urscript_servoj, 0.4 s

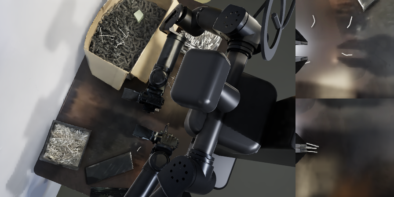R joints -37 -23 92 -102 -124 10 -80, 207 18 27, 0 0 -100, 8 -100 0, 2. L joints -50 61 -122 -142 114 -11 73, 97 155 84, 0 0 -100, 2 -100 0, 21. Camera 151 194 1356, 6 -15 -99, -93 -38 0
servoj([-0.6480, -0.4029, 1.5998, -1.7882, -2.1667, 0.1780, -1.4032]) # right
rq_move(250) # right
servoj([-0.8756, 1.0582, -2.1247, -2.4817, 1.9886, -0.1840, 1.2756]) # left
rq_move(206) # left

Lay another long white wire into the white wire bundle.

servoj([-0.6772, -0.3834, 1.6362, -1.7561, -2.1844, 0.1616, -1.3740]) # right
rq_move(255) # right
rq_move(203) # left
